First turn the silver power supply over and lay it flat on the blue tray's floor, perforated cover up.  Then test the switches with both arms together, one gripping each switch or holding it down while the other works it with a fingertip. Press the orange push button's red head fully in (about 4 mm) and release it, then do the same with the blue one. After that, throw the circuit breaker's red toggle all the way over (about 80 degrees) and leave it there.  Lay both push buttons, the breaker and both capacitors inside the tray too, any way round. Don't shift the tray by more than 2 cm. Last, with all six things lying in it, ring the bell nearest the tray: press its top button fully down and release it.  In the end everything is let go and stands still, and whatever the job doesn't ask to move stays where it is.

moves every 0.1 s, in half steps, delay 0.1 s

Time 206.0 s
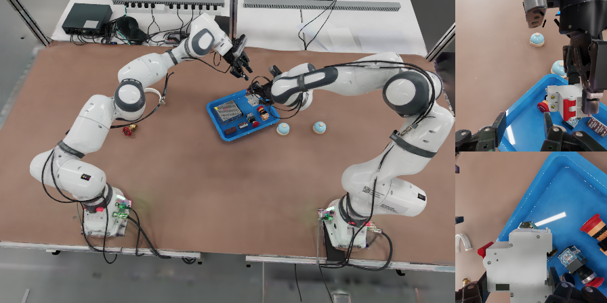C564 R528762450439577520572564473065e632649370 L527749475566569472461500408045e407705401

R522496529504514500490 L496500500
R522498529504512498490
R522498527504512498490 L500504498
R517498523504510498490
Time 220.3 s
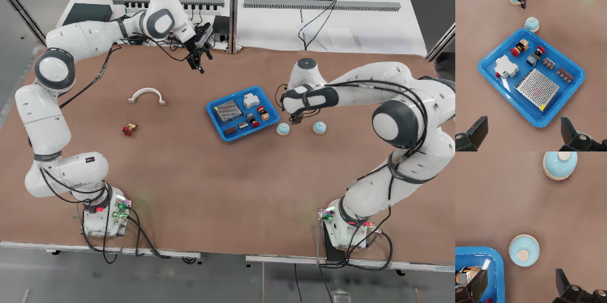C564 R572769427500600500542500409080e614634341 L478729469546586480461499408084e360665400

R496500504
R498498504
R498498504
hold
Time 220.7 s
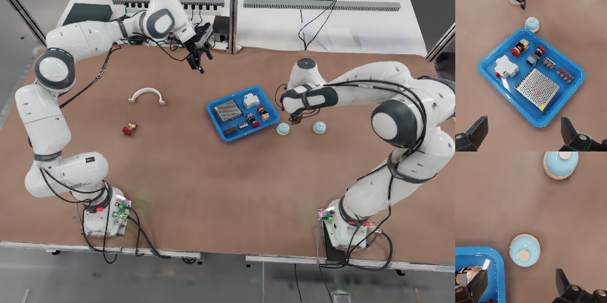C564 R572770428500600500542500409080e614634341 L478729469546586480461499408084e360665400

hold
hold
hold
hold
R500518500500500498460
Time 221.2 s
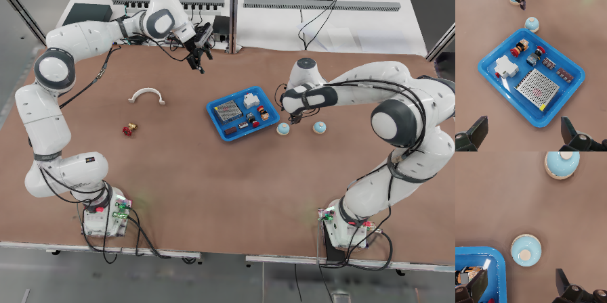C564 R572770428500600500542500409080e614634342 L478729469546586480461499408084e360665400

R500534500500500498460
R498552502500500500460
R496562506502500500460
R498560506502500500460
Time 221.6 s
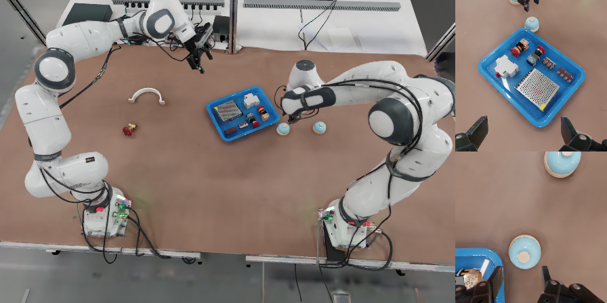C564 R572774428500600499542499409043e613635344 L478729469546587480461499408084e360665400

R498554504502500500460
R498544504502500500474
R498536504502500500489
R500528504
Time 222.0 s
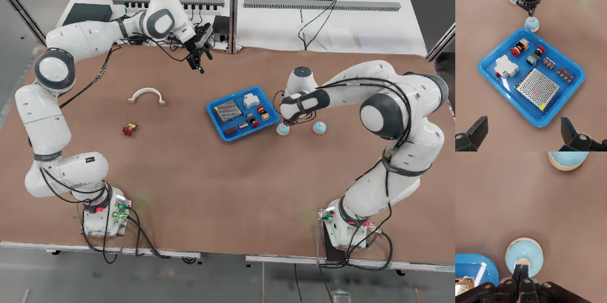C564 R572782428500600499542499409000e610638349 L478729469546587480461499408084e360665400

R500526504
R500524506
R500524504
R498526504
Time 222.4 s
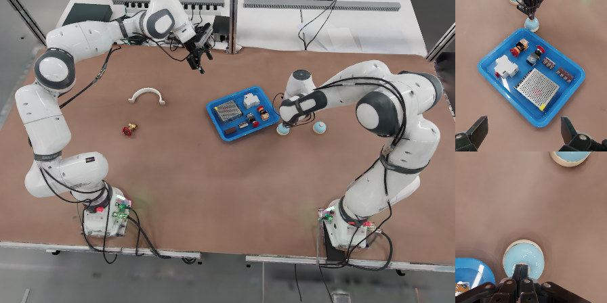C564 R572786428500600499542499409000e609639352 L478729469546587480461499408084e360665400

R500530504
R500536502
R502542500
R502540500
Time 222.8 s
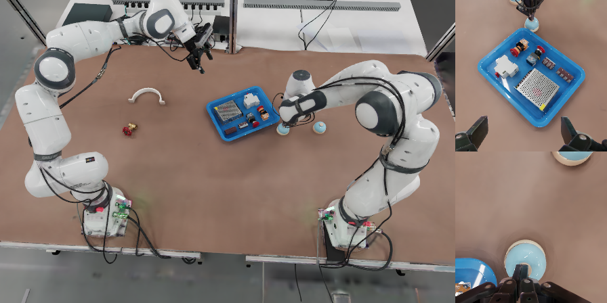C564 R571786429499600499542500409000e609639352 L478729469546587480461499408084e360665400

R502540500
R502540500
R502540500
R502540500
R502540500
R502540500
R502540500
R502522498500500498540
R502502498500500498540
R504458498500500498540
R508414496500500498540
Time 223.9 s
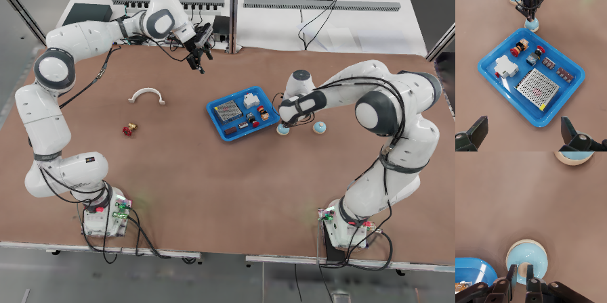C564 R571786429499600500542500409019e609639352 L478729469546587480461499408084e360665400

R523366489500500498540
R537328482502500498540
R553328473502500498532
R560344466502500498519
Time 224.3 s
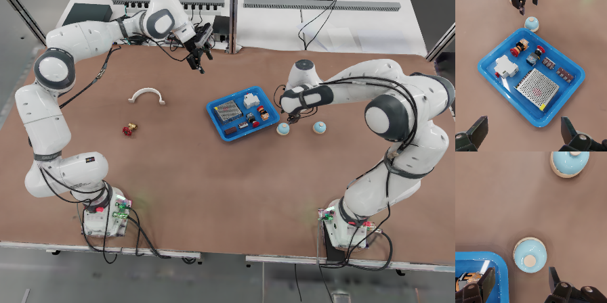C564 R573771431500600499542499409071e613635345 L478729469546587480461499408084e360665400

R554388463502500500506
R546426463
R532462466
R524478469
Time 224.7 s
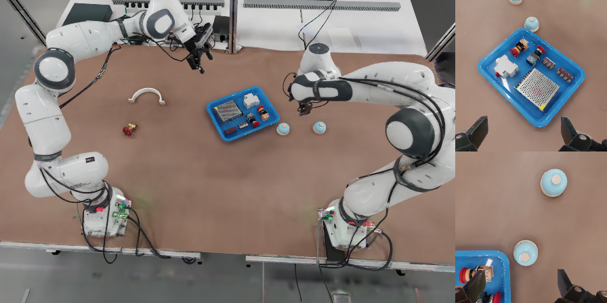C564 R579753429499600501542501409083e619631331 L478729469546587480461499408084e360665400

R516490473
R515492477
R513492477
R513492479
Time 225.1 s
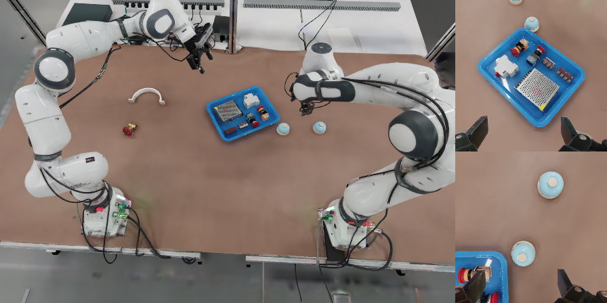C564 R580752428499600500542500409083e620630329 L478729469546587480461499408084e360665400

R511492479
R511492479
R511490481
R507490486
R505494490
R502498496
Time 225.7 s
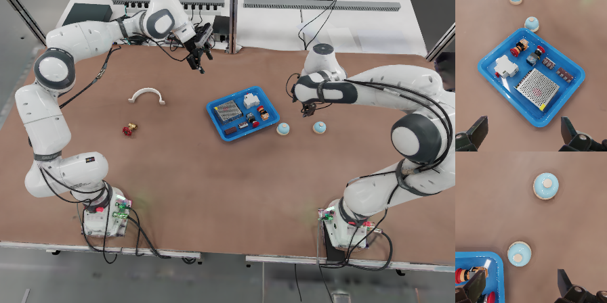C564 R582751426500600500542500409083e621630327 L478729469546587480461499408084e360665400

hold
R498504504
R498504506
R496502506
R496502506
R496502506
R496502506
R496502506
R496502506
R496502506
R498502506
R498502506
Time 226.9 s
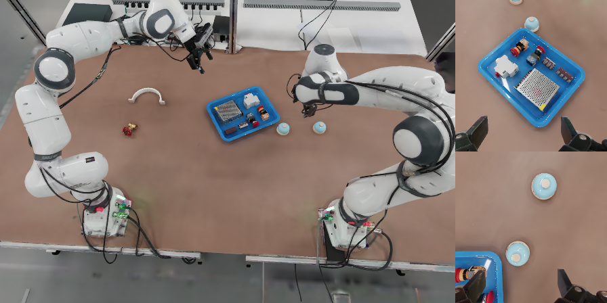C564 R582751425500600500542500409083e621630326 L478729469546587480461499408084e360665400

R498502504
hold
hold
hold
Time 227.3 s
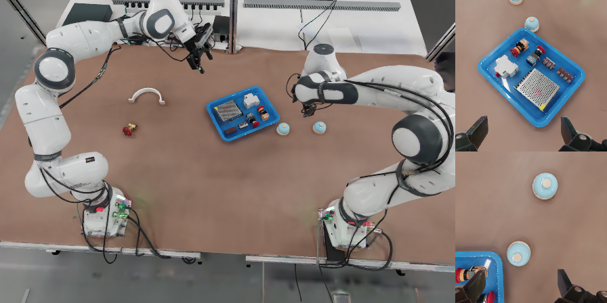C564 R581751426500600500542500409083e621630327 L478729469546587480461499408084e360665400

hold
hold
hold
hold
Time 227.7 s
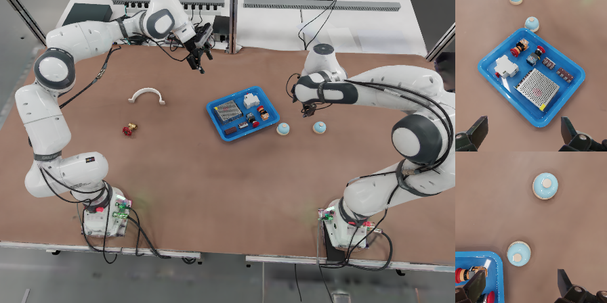C564 R581751426500600500542500409083e621630327 L478729469546587480461499408084e360665400

hold
hold
hold
hold
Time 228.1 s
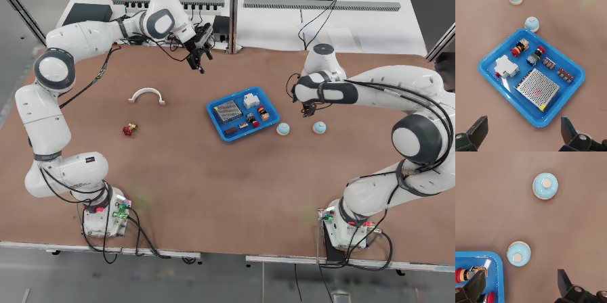C564 R581751426500600500542500409083e621630327 L478729469546587480461499408084e360665400

hold
hold
hold
hold
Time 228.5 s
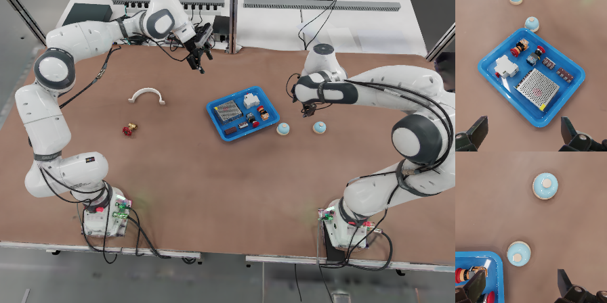C564 R581751426500600500542500409083e621630327 L478729469546587480461499408084e360665400

done
